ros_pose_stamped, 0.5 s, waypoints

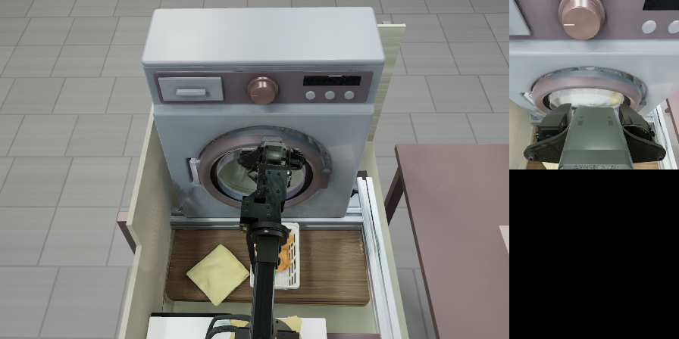R 246 2 371, 75 3 -66, 3 -100 -1, 55. Camera -199 -7 927, 60 5 -80, 5 -100 -2
pose: {position: {x: 0.2461, y: 0.0022, z: 0.3705}, orientation: {x: -0.910, y: -0.014, z: -0.415, w: 0.010}}
gripper: {position: 0.0548}

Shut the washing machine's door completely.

pose: {position: {x: 0.2410, y: 0.0020, z: 0.3685}, orientation: {x: -0.915, y: -0.016, z: -0.402, w: 0.008}}
gripper: {position: 0.0557}
